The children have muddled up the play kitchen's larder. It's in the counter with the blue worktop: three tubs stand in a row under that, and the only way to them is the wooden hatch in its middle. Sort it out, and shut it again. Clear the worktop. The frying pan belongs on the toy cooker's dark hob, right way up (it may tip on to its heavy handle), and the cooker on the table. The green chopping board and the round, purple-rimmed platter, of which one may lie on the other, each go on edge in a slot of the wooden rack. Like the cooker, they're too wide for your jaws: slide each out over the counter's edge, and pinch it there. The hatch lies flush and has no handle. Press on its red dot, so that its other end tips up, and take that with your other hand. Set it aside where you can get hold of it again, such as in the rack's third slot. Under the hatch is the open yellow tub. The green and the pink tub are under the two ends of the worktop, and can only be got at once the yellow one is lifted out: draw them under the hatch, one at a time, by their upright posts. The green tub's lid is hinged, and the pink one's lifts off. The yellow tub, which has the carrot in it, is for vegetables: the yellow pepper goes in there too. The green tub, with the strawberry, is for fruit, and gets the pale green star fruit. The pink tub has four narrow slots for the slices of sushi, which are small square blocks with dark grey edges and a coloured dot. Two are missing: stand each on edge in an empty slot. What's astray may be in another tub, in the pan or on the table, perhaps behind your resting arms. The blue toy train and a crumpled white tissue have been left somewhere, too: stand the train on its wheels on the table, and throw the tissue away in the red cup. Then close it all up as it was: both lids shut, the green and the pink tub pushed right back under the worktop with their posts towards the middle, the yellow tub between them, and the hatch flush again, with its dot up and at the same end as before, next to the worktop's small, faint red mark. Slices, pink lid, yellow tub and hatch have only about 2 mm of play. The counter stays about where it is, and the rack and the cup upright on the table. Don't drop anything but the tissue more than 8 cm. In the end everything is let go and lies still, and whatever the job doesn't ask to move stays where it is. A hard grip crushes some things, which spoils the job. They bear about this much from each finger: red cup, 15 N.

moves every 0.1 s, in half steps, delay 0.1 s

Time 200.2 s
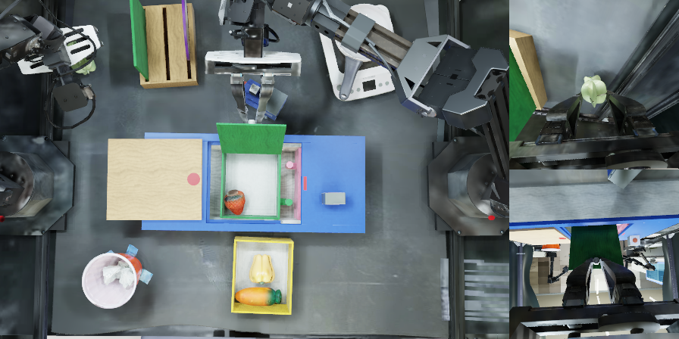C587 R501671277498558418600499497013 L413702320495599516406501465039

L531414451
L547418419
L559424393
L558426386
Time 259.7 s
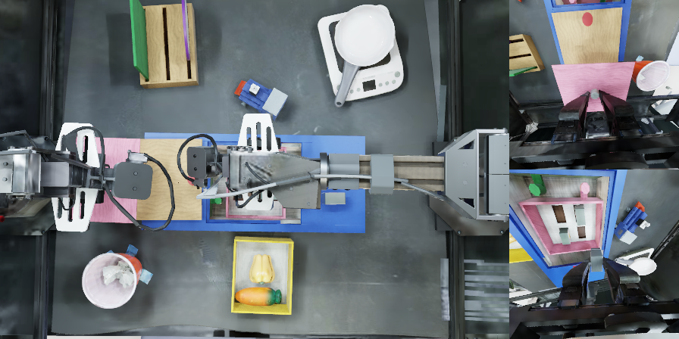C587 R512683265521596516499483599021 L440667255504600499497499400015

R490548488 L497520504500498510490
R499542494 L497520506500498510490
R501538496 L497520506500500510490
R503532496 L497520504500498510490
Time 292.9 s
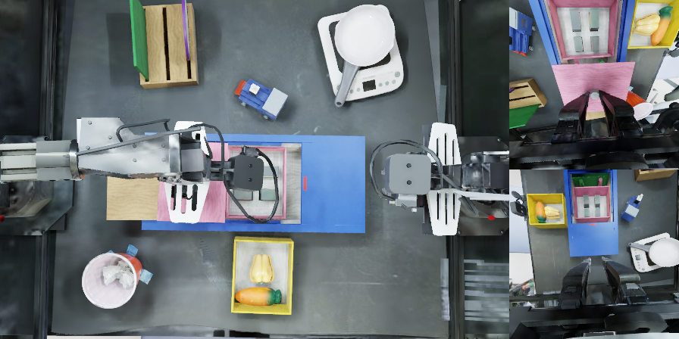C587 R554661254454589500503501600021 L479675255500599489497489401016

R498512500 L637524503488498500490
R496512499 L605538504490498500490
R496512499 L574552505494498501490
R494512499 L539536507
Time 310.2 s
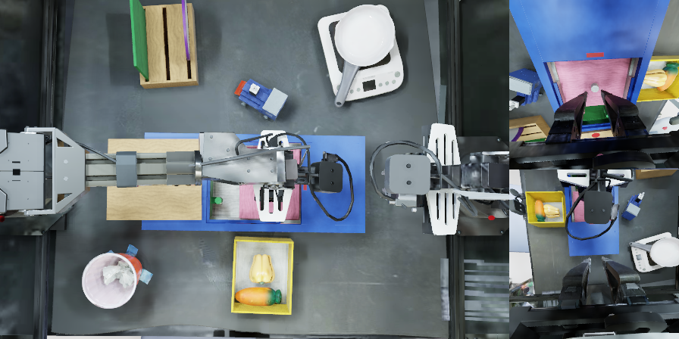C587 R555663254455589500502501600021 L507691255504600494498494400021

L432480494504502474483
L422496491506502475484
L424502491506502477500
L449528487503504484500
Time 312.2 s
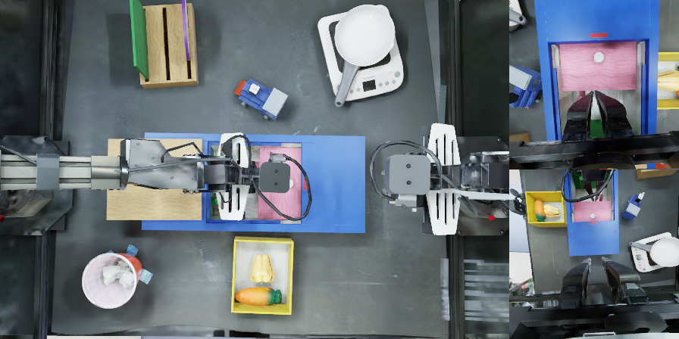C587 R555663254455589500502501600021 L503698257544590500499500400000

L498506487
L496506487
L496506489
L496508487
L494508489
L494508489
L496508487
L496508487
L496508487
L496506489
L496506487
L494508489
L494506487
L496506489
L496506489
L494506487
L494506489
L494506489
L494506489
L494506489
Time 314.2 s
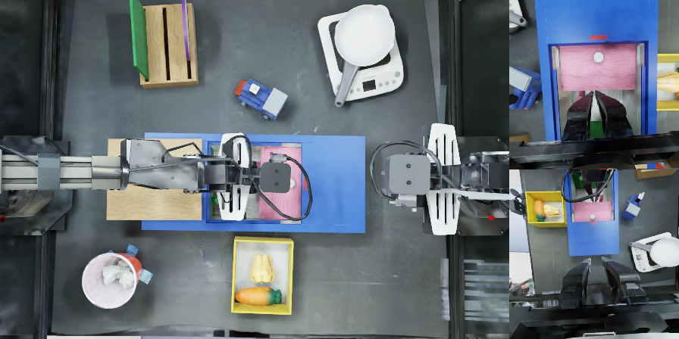C587 R555663254455589500502501600021 L504698256545589499499500400000

L495504491
L499502496
hold
hold
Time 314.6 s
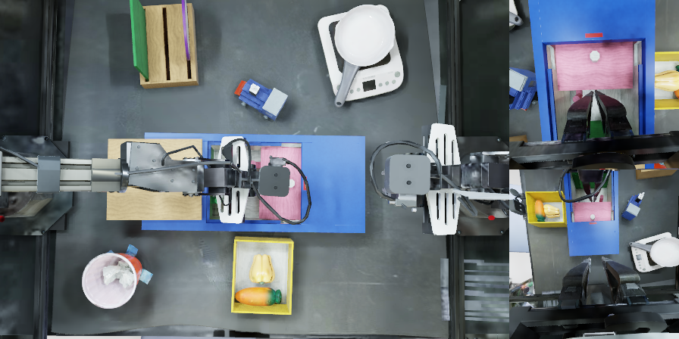C587 R555663254455589500502501600021 L503699255544590499498500400000

hold
L506502501
L510504500
L516500499
L522494500
L527490499
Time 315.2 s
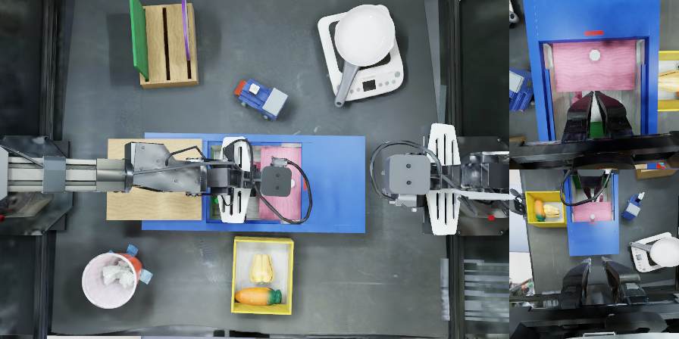C587 R555663254455589500502501600021 L504701255543590499498500400000

L526490500
L524492500
L526490500
L527490499
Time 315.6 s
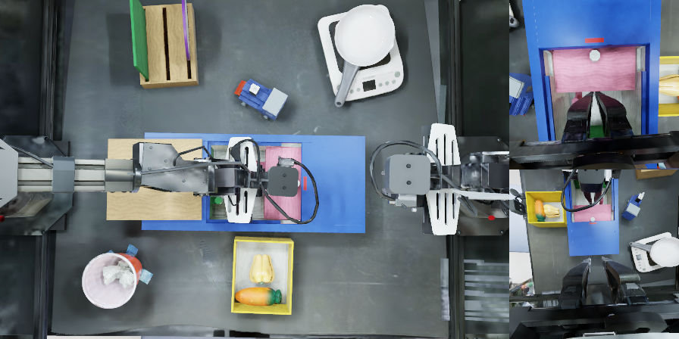C587 R555663254455589500502501600021 L507701255543590499498500400000

L529490499
L531486499
L527490499
L527488499
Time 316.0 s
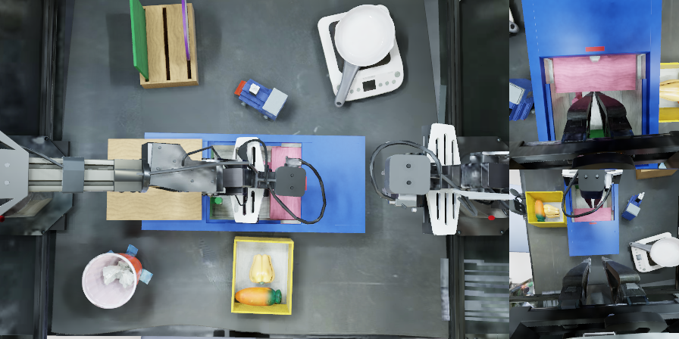C587 R555663254455589500502501600021 L510701255543590499498500400000

L527490499
L527488499
L529488499
L529488499
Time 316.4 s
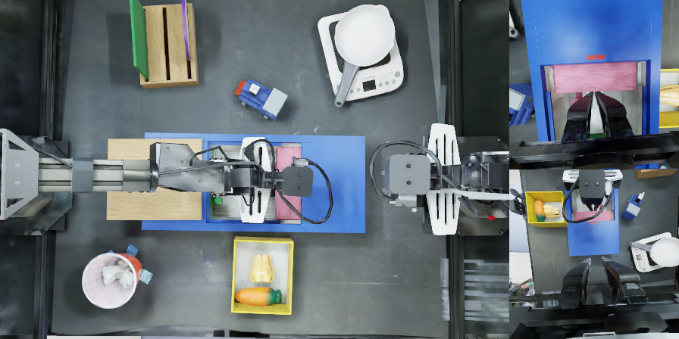C587 R555663254455589500502501600021 L512701255543590499498500400000

L527488499
L527488499
L529486499
L527488499
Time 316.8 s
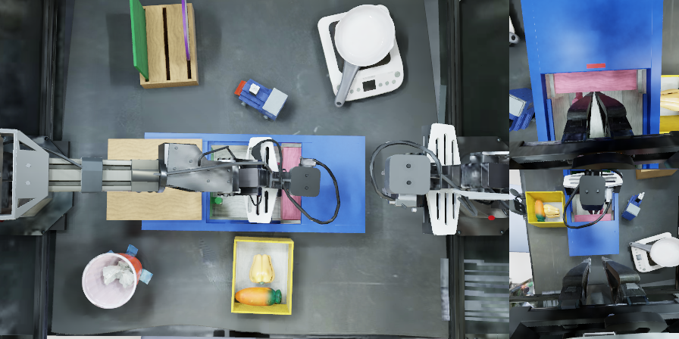C587 R555663254455589500502501600021 L515701255542591499497500400000

L527486499
L529486499
L529486499
L527486499
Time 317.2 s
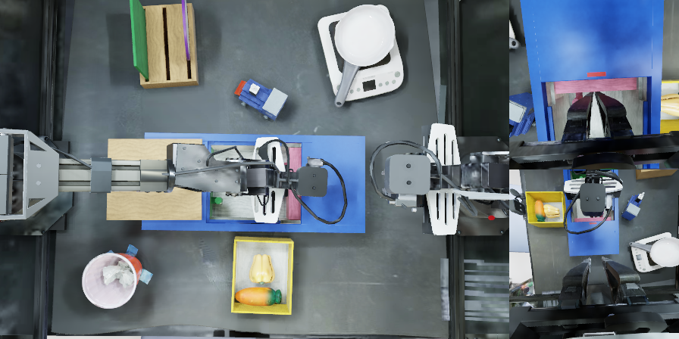C587 R554663254455589500502501600021 L518702255542591499497500400000

L527484499
L529484497
L527486497
L529484497
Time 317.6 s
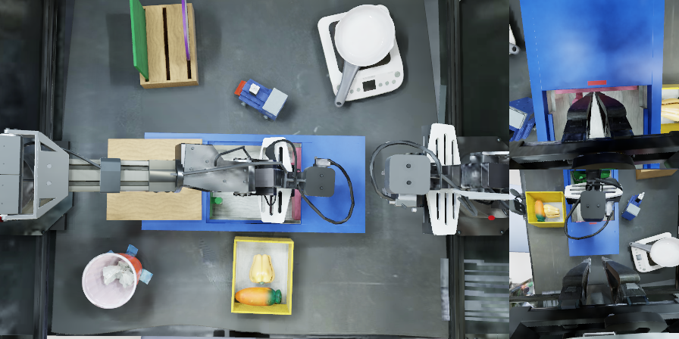C587 R555663254455589500502501600021 L521702255542591499497500400000

L527484497
L523482498
L500500500500500500500
L500500500
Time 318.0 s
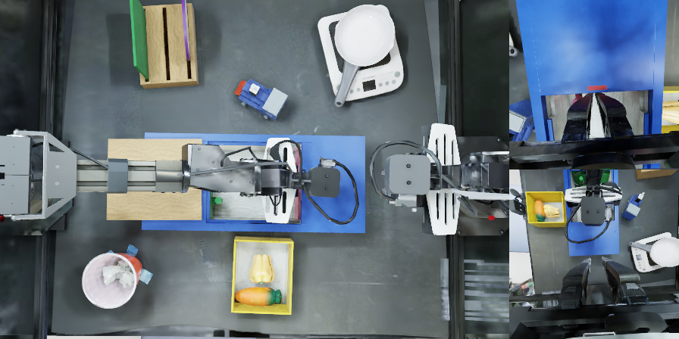C587 R555663254455589500502501600021 L522702255541591499497500400000

hold
hold
L502494500
L502494500
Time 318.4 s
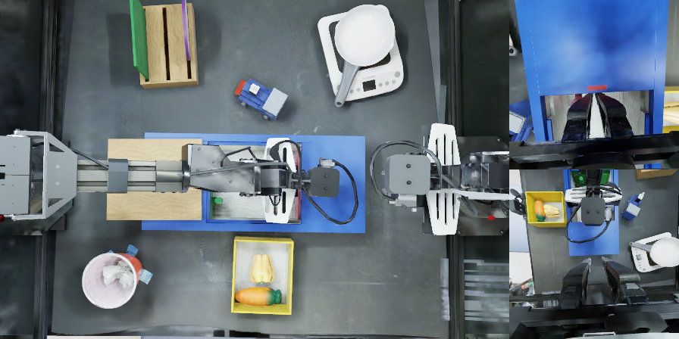C587 R555663254455589500502501600021 L522703255541591499497500400000

L488474500
L474456500
L480414501
L492384499
R473502481510472492500 L473376503494484499514
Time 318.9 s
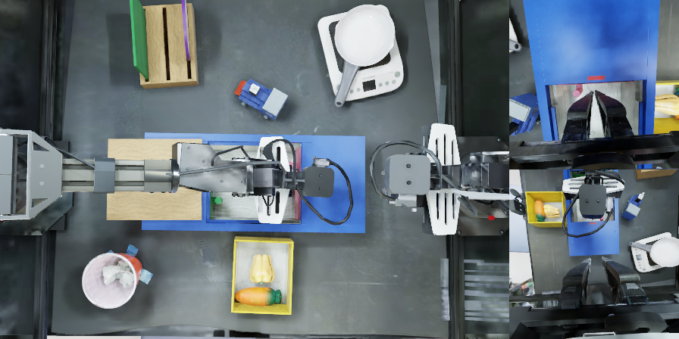C587 R555663254455589500502501600021 L518697255539592499497500400000

R444502462517446483500 L454374506488470498507
R425506442522428477500 L415390508480452499509
R422508436522426479500 L382412512474438500500
R423518430520426479500 L360434514471430501511
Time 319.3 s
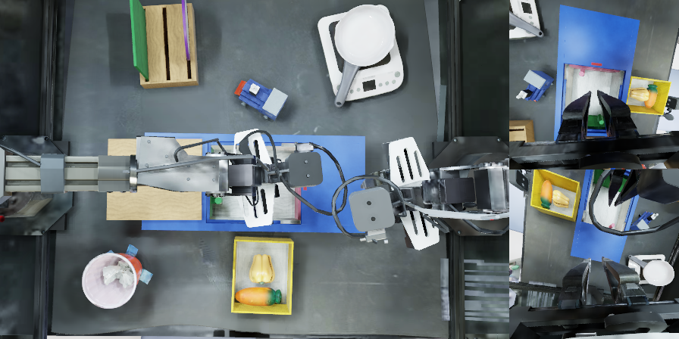C587 R546665247466594497470492595021 L508680255539592498518491402010

R424522426518426481500 L353450517471428501508
R429532419518424481500 L349468518473428503512
R432538411515424482500 L347482516473428505509
R439546406515424482500 L348498510473428505512
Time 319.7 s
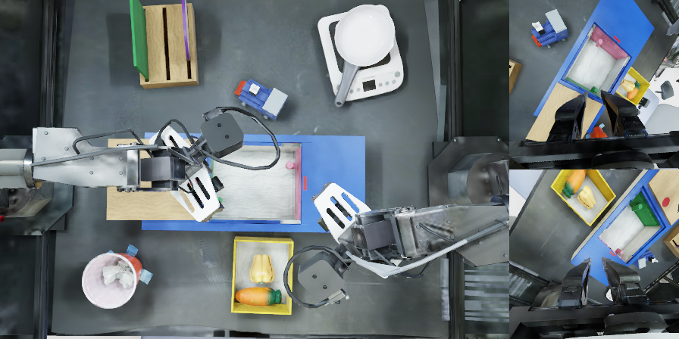C587 R533671234482598495428490569021 L483671256538592498558474423025

R444552401513424484500 L348512510475428506509
R454562401511422482500 L350528509474430508512
R462566400511422482500 L353540507474428508508
R474572425506444489500 L365556505476430510512
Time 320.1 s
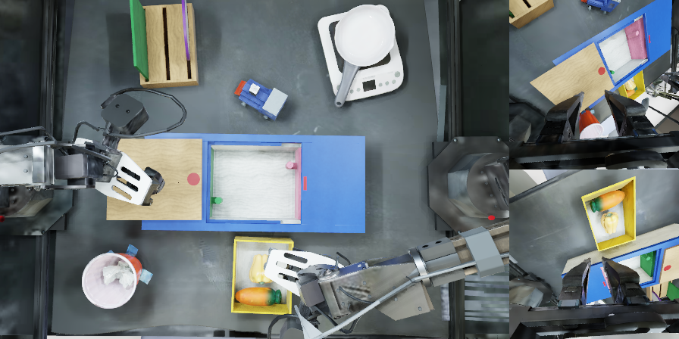C587 R524684218497600499403497526021 L456672256537593499585465462040

R485572447503466494500 L376568503476432510508
R490540474500486500500 L420576504486458508500
R492506490499494504500 L457582505495482507500
R495486495 L481560505499494506500
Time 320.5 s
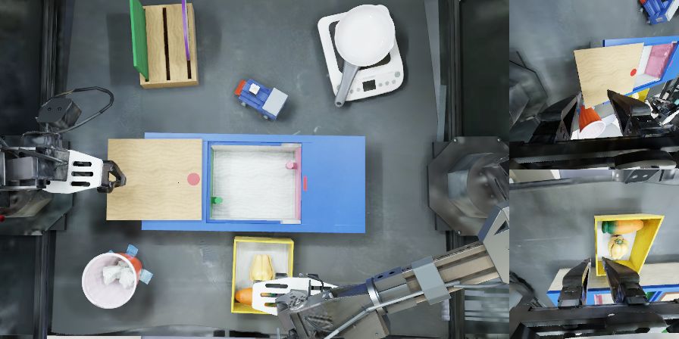C587 R522696210503600501400503506021 L438682255536593499593464496050

R495484495 L491532505499496506500
R497482495 L493516505499496506500
R497484495 L495514505499496506500
R497484495 L495512505501496506500
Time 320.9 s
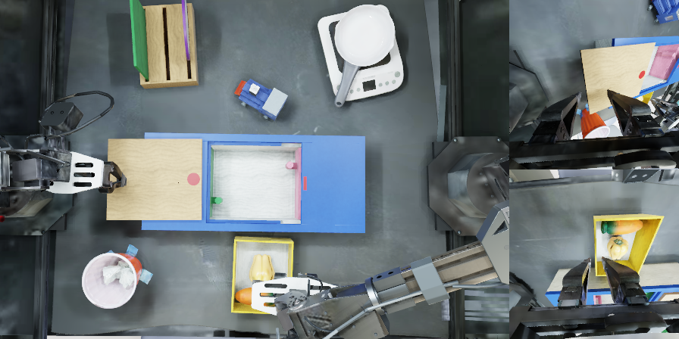C587 R521697210502600502400502506021 L437687255536593499593464497050

R497482495 L497510508501496506500
R497482495 L495510505501498506500
R497482495 L495512505501500508500
R496484497 L495512505501498508500
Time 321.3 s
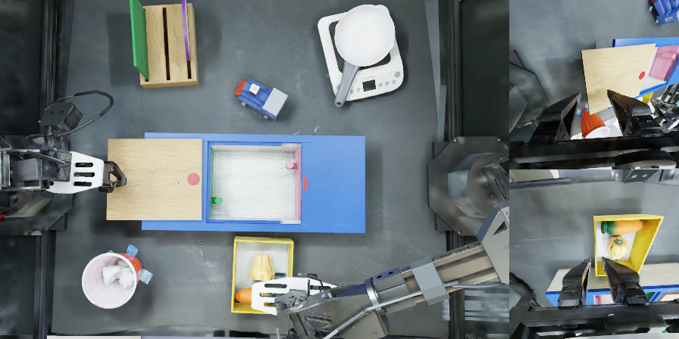C587 R521697210502600502400502505021 L437687255536593499593464498050

R497482495 L497510506499498506500
R499484496 L497510506499498506500
R499484496 L497510506501498506500
R499484496 L497510506501498506500
R497482495 L495510505501498506500
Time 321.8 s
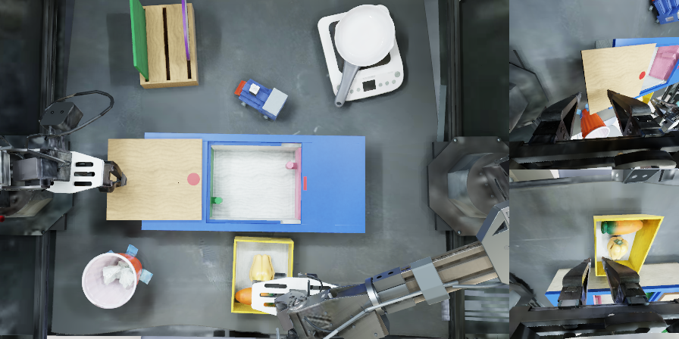C587 R521697210502600502400502505021 L437687255536593499593464498050

R497482495 L495510503501498506500
R497484495 L495510503501498506500
R497484495 L495510503501500506500
R497484495 L495510503501500506500
R498486498 L495510503501500506500
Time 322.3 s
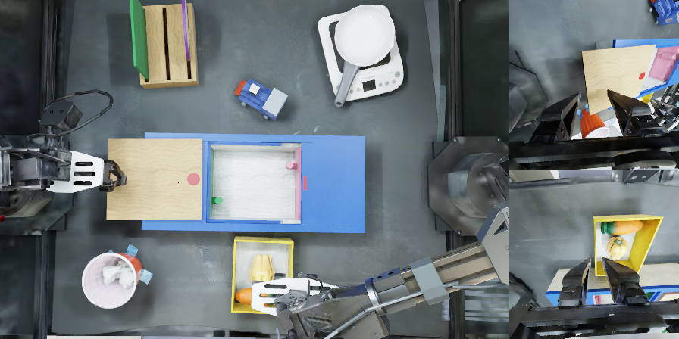C587 R521697210502600502400502505021 L437687256536593500593464498050

R498486498 L495510503501500506500
R498486498 L495510503501500506500
R498486500 L495510503501500506500
R498490500 L495510503501500506500
R500492498 L495510503499500506500
R498494500 L495510503501500506500
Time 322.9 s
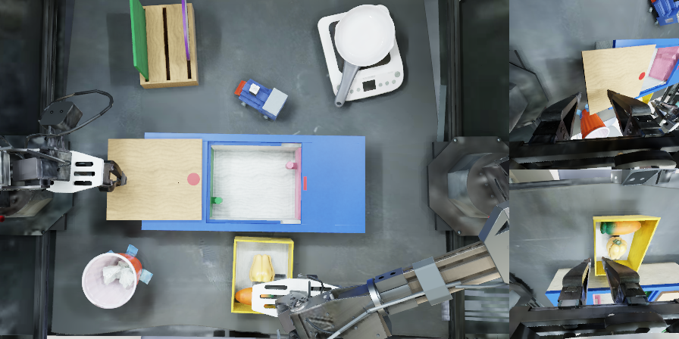C587 R521696209501600501400501505021 L437687256536593499593464498050

R500494498 L495510503501498506500
R500496500 L495510505501498506500
L495510503501498506500
R500494500 L495510503501498506500
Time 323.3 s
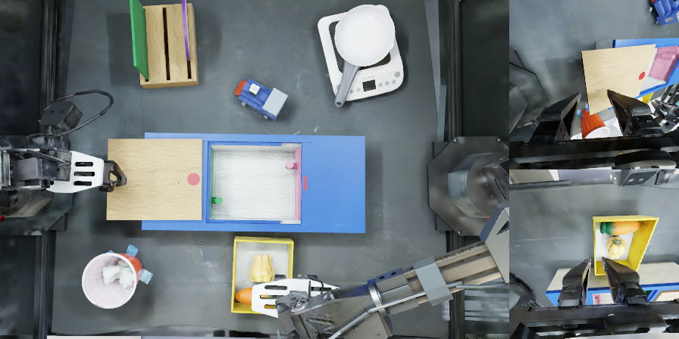C587 R521695209501600501400501505021 L437687256536593500593464498050

R500510498 L495512503501500506500
R500524498 L495510503501500506500
R502534500 L495510503501500506500
R508544501 L495510503501500506500
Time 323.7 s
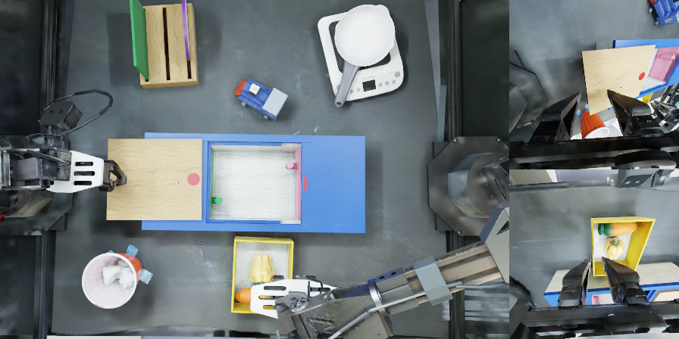C587 R520696209499600500400499505021 L437687256536593500593464498050

R510548504 L495510503499500506500
R510548504 L495510503501500506500
R509538506503500494500 L495510503501498506500
R510526504 L495510503501498506500
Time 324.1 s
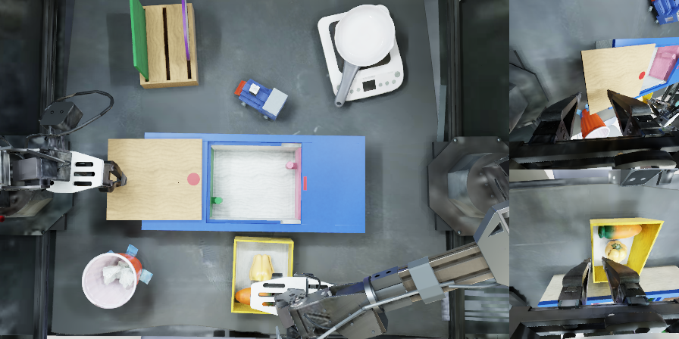C587 R520701209498600500400498505021 L437687256536593499593464498050

R510518504501500494480 L495510503499498506500
R510516504501500496480 L495510503501500506500
R511516504501500496492 L495510503501500506500
R509516506 L495510503501500506500
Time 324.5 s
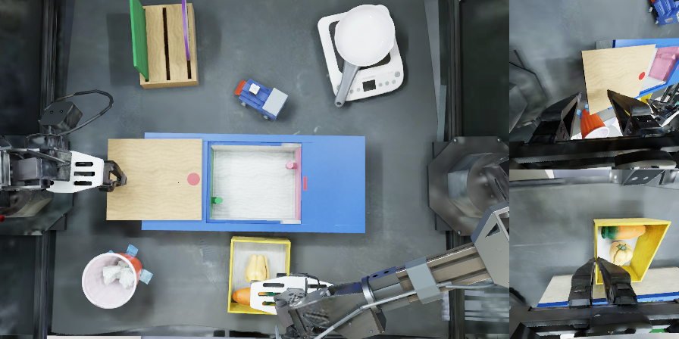C587 R520702209499600500400499504003 L437687256536593499593464498050

R510516504 L495510503501498506500
R510516504 L495510503501500506500
R510516504 L495510503501500506500
R510516504 L495510503501500506500
R510500504 L495510503501500506500
R511486504 L495510503501500506500
R508470503 L495510503501500506500
R504456501 L495510503501500506500
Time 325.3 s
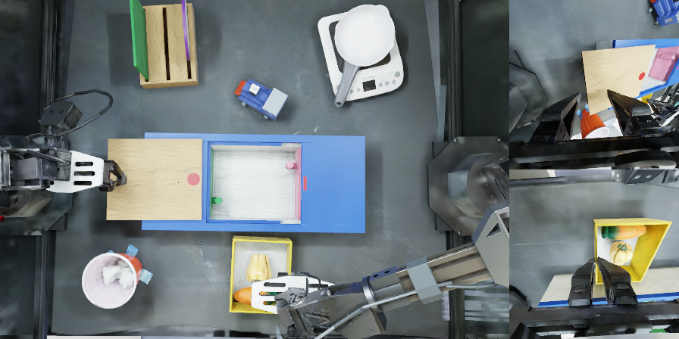C587 R521701209501600501400500504004 L437687256536593500593464498050

R498434500 L495510503501500506500
R498420500 L495510503499500506500
R498412498 L495510503501500506500
R500410498 L498506502
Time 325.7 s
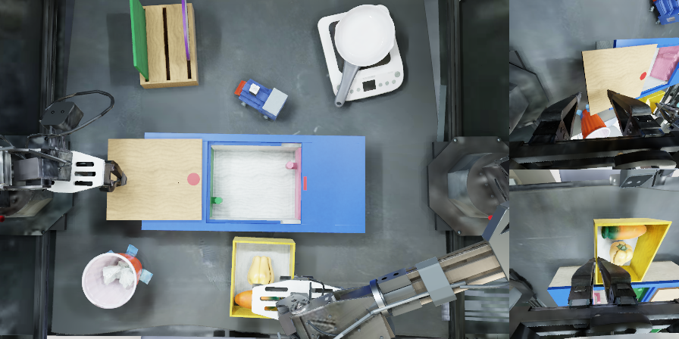C587 R521691209501600501400501504004 L437687256535593500593465497050

R500410498 L498506502
R498408500 L498504502
R498416512500500500498 L498504502
R496422524 L498504502
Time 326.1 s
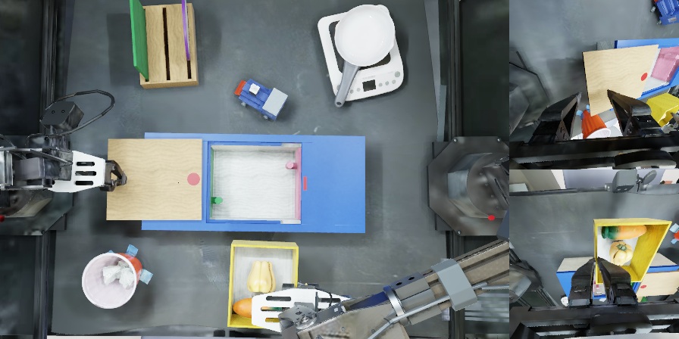C587 R521677209501600501400501504004 L437688256535594500594465498050

R493448574504500499498 L498504500
R487468622506502499498 L498504500
R484484653509504497498 L498504502
R488492664511506494498 L498504502
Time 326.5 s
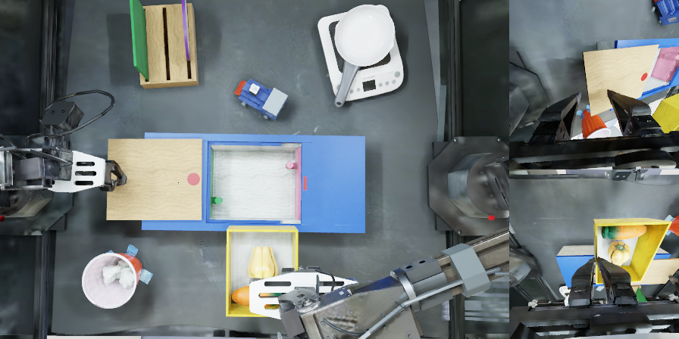C587 R520668221502600503400502501004 L437688256535594500594465498050

R493498657510504492498
R494500651509502493498 L498504500
R499524613507502495498
R503550578505502497498 L498504502
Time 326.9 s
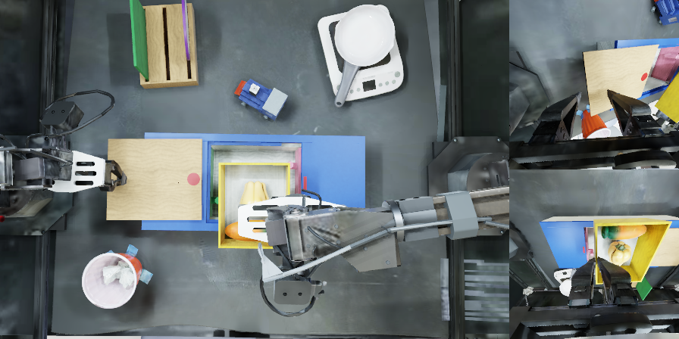C587 R517668248505599509400504501004 L437688256535594500594465498050

R504540535
R505524515
R507512507 L498504500
R505508507
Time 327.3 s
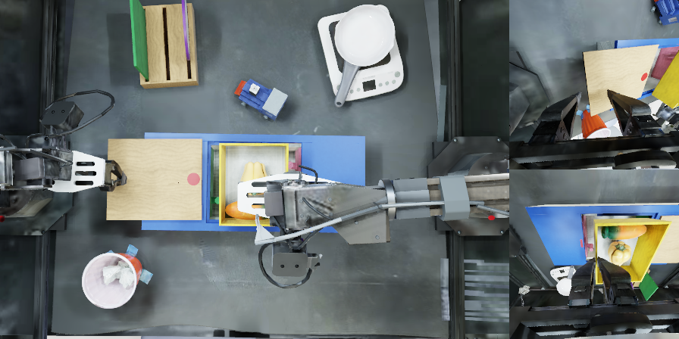C587 R517672254505599510400504501004 L437688256535594500594465498050

R505506507
R505506507
R505506507 L498504502
R505506507
R505506507
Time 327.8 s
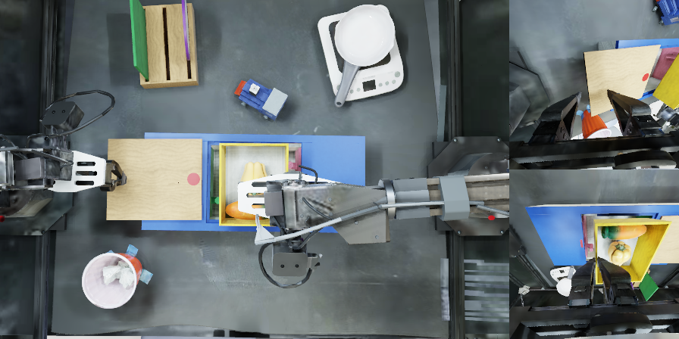C587 R517673254505599510400505501004 L437688256534594500594466498050

R505506509
R505506507
R505506507
R505506509
R505506507
R505506507
R505506507
R505506509
R505506507
R505504507
R505506507
R505506507
R505506507
R503504507
R503506507
R505506507
R503510507
R505516509
R505516507
R507520507
R507520507
R505516507
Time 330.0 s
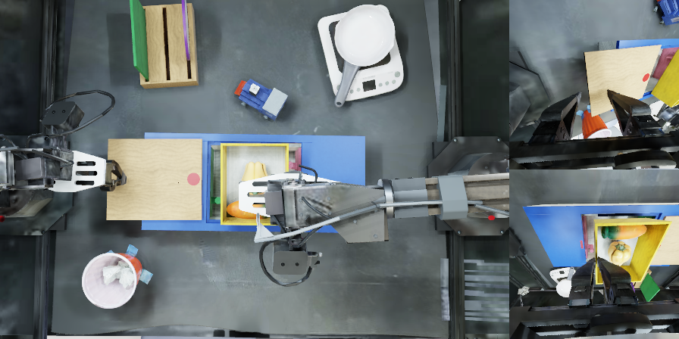C587 R517675254505599510400505501004 L437688256534594500594466498050

R505518507
R507520509
R507518507
R507518509502502498498
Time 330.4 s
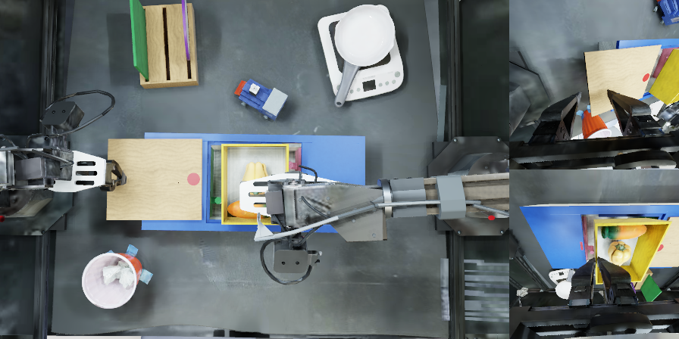C587 R518677254505599510400505501004 L437688256534594500594466498050

R507520507
R507516507
R506510503
R504506499
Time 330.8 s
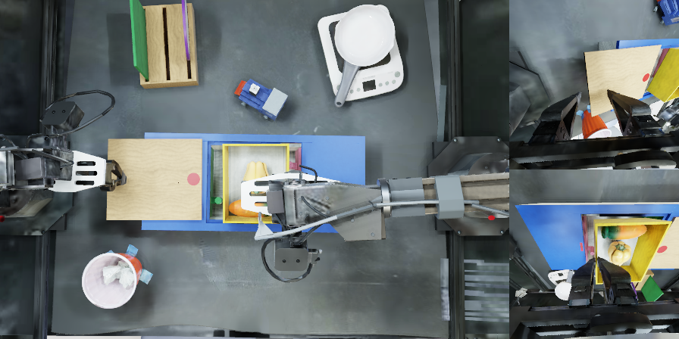C587 R518679254505599511400505500004 L437688256534594500594466498050

R503506494
R503506492
R504506490
R502506486
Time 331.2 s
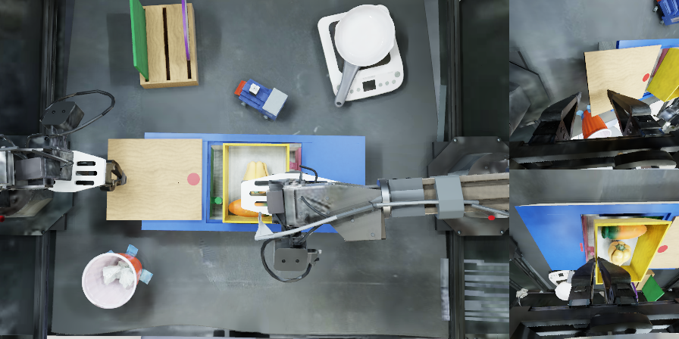C587 R518679254505599511400504501004 L437688256534594500594466498050

R504512490
R505518497
R505518497
R505522497
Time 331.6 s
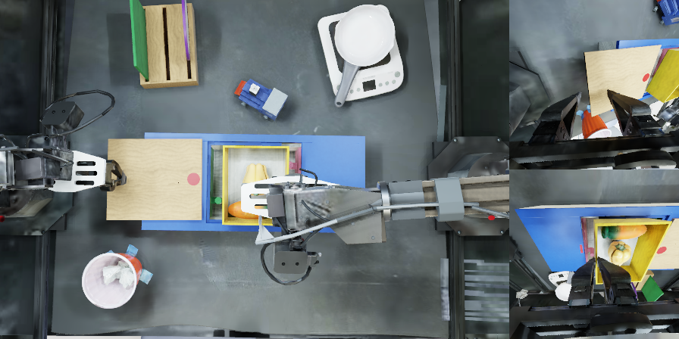C587 R518680253504599511400504502004 L437688256534594500594466498050

R505524497
R504522499
R500520500
R498518500
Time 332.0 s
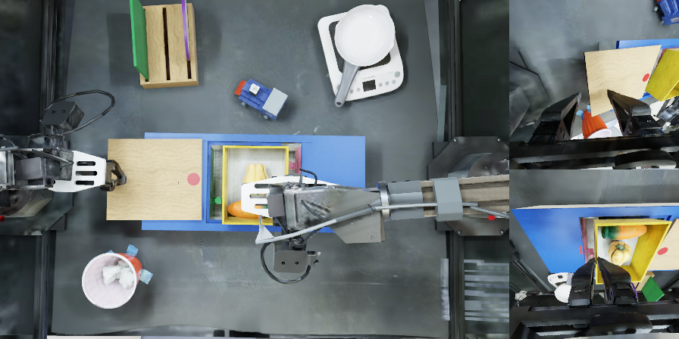C587 R518681253504599511400503502004 L437688256534594500594466498050

R494518499498502498497
R490516498
R494518499496500499498
R496520499494500501498
